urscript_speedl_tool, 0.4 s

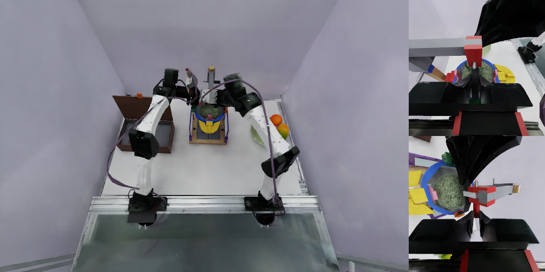R 87 627 584, -47 59 66, 6 -72 69, 15. L 10 664 597, 99 15 -3, -3 3 -100, 18. Camera 973, 1 87 50, 100 -2 0

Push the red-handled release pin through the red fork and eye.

speedl(in_tool([-0.002, 0.002, 0.000, 0.01, 0.00, -0.01]), a=5) # right
rq_move(154) # right
speedl(in_tool([0.003, 0.002, -0.001, 0.00, 0.00, -0.01]), a=5) # left
rq_move(255) # left
